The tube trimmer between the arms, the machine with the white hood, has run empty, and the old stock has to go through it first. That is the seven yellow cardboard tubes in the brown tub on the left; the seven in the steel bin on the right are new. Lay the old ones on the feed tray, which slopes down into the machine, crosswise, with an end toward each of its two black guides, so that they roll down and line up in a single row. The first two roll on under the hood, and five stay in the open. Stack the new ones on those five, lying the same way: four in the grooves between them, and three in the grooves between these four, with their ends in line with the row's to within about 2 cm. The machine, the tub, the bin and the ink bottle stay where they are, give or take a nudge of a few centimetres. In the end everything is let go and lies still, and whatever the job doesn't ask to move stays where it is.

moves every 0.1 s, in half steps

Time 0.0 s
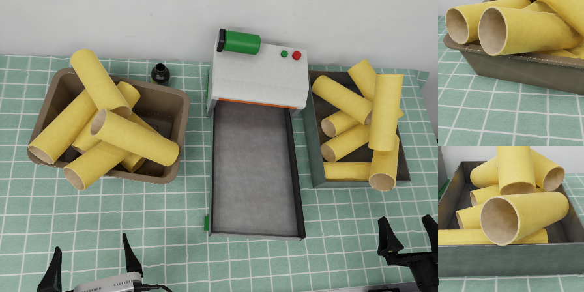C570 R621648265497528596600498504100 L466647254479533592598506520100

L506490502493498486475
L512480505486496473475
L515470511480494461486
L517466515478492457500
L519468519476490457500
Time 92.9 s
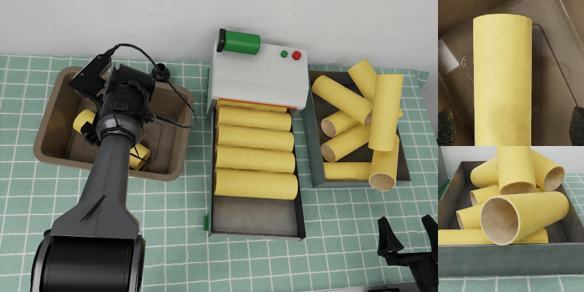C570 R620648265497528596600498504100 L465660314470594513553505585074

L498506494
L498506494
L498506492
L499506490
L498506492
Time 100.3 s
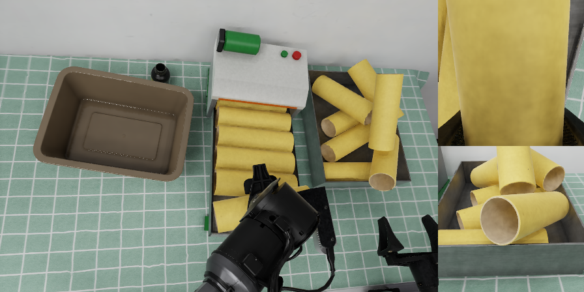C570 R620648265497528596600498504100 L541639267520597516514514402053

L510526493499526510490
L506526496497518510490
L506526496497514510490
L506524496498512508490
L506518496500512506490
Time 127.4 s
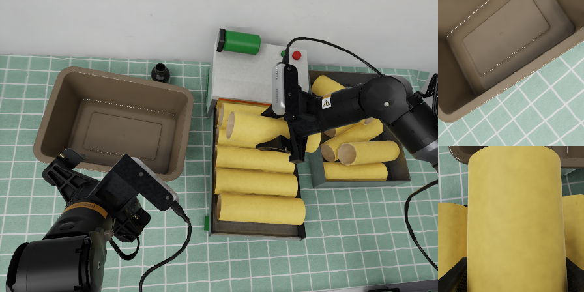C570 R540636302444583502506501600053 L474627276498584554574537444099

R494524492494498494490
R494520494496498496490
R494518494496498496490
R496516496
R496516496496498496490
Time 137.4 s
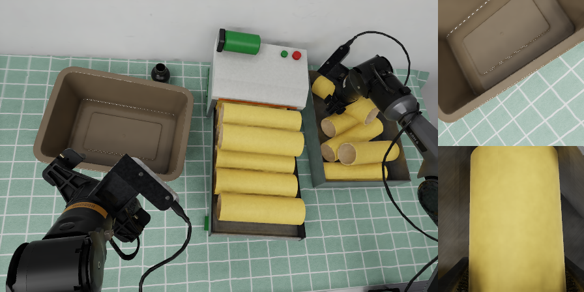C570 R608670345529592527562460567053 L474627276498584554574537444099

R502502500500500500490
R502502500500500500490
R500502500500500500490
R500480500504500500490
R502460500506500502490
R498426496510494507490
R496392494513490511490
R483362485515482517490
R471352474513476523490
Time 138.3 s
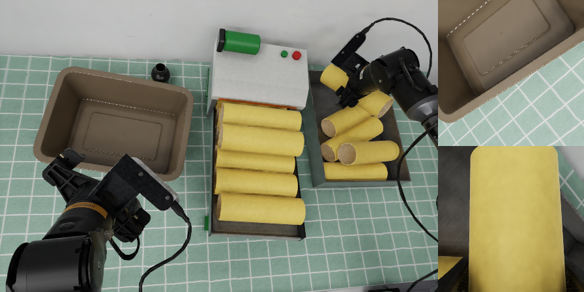C570 R608655345522591536561459568053 L474627276498584554574537444099

R454356457511470525490
R441364443508468527490
R426376430508466529490
R416392419508464529490
R414420419505466524490
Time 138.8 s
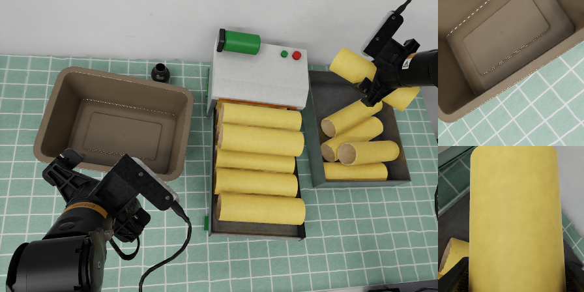C570 R597629335498589545554463576053 L474627276498584554574537444099

R416440425501468522490
R420450431501470520490
R441466447499478516490
R441470443497478516490
R435472438497476518490
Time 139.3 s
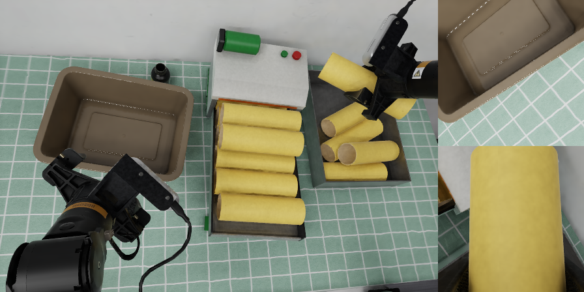C570 R585622326481588545546468583053 L474627276498584554574537444099

R426470428497474520490
R437474440497478516490
R437478440495478516490
R434482436493476516490
R426484428491474518490
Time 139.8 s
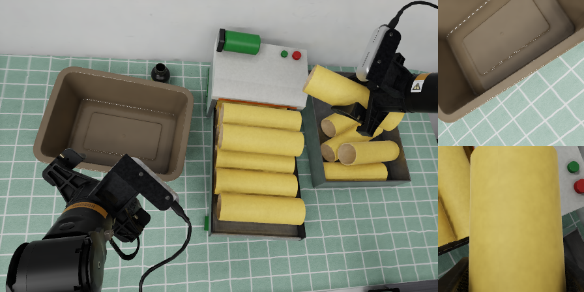C570 R574619316467586539538474589053 L474627276498584554574537444099

R437486438493478514490
R438492436493478514490
R434496432491476514490
R426498426487474515490
R437494440491478514490
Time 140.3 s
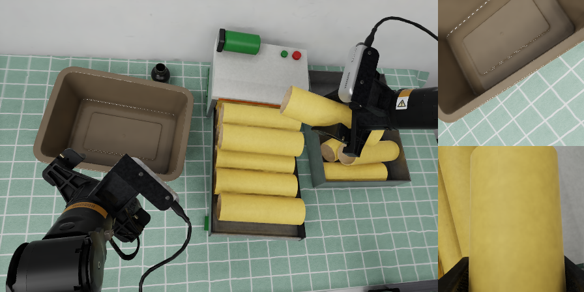C570 R562619306456585529528482594053 L474627276498584554574537444099

R439502440489478511490
R438510436485478509490
R430516430483476509490
R443514441485480509490
R445532445484480505490
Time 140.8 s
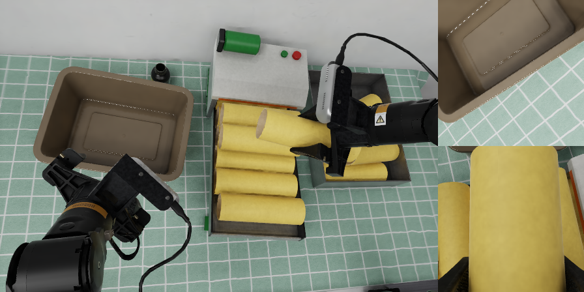C570 R551621296449584518518490598053 L474627276498584554574537444099

R445546447480480503490
R445552449480480501490
R452542455482482503490
R464540466486486501490
R473536474488490499490
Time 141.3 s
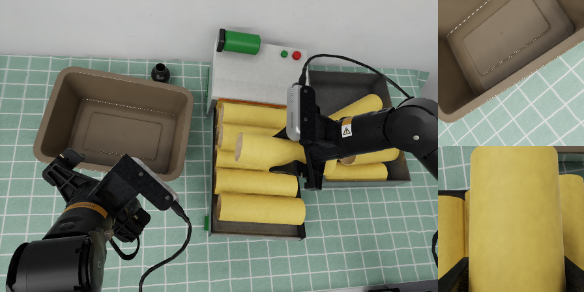C570 R544630290449586504509501600053 L474627276498584554574537444099

R479536481490492499490
R481530483492492500490
R483524485494492502490
R483520485494494502490
R483516485494494502490
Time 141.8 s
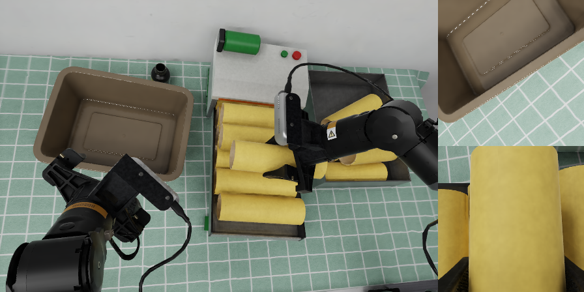C570 R543636289451587499507504600053 L474627276498584554574537444099

R483516487494494502490
R485516487494494502490
R485512487496494504490
R487506487496496504490
R487502487498496504490
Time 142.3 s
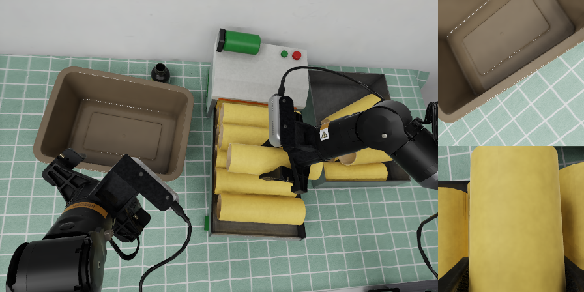C570 R542639289452588497506506600053 L474627276498584554574537444099

R489500487
R489498487
R489498487
R489498487
R491498489
R494498492
R498498496
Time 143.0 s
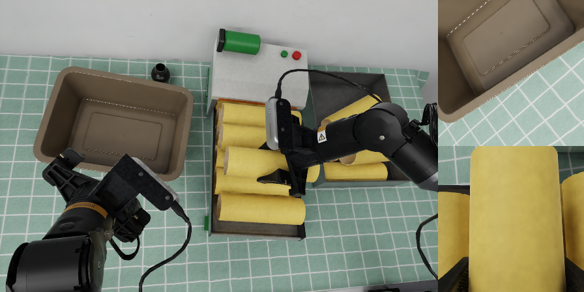C570 R541639287451587496504508600053 L474627276498584554574537444099

hold
hold
hold
R498504504514500501490
R498510506528500502490
R498512508540500500490
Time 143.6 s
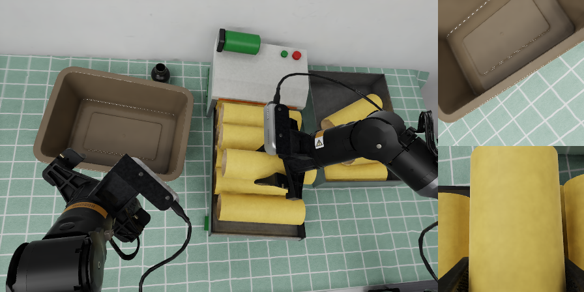C570 R540641287450587501504501600053 L474627276498584554574537444099

R501510512548500499490
R503510514550500497490
R503508516550502497490
R503508514536502498490
R503508514520502501490
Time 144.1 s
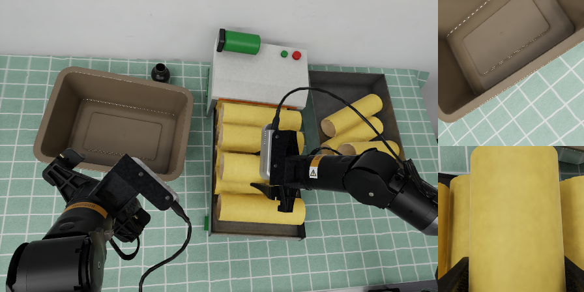C570 R540646288452584525503473596053 L474627276498584554574537444099

R503506510510502501490
R504504508
R502500508504502500514
R502496508504502500511
R502496506504500500507
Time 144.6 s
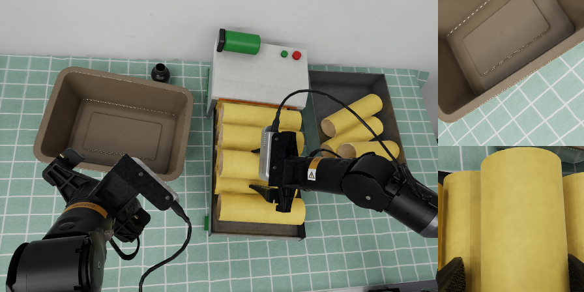C570 R540647288451583527504471596064 L474627276498584554574537444099

R504496506
R504496506
R504498504
R508480496
R515462491
